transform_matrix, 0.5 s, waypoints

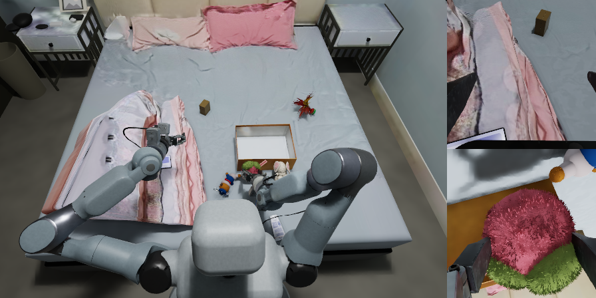R 439 -129 96, 74 14 -66, 3 97 24, 73. L 543 215 288, 81 -12 -57, -13 -99 2, 101. Camera -92 5 1153, 53 -1 -85, -4 -100 -2
right matrix: -0.673 0.030 0.739 0.439 0.196 0.971 0.138 -0.129 -0.713 0.238 -0.659 0.096; gripper: 0.073
left matrix: 0.570 -0.131 0.811 0.543 -0.061 -0.991 -0.117 0.215 0.820 0.017 -0.573 0.288; gripper: 0.101

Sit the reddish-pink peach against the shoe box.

right matrix: -0.598 0.057 0.799 0.440 0.176 0.982 0.062 -0.125 -0.782 0.178 -0.598 0.069; gripper: 0.032
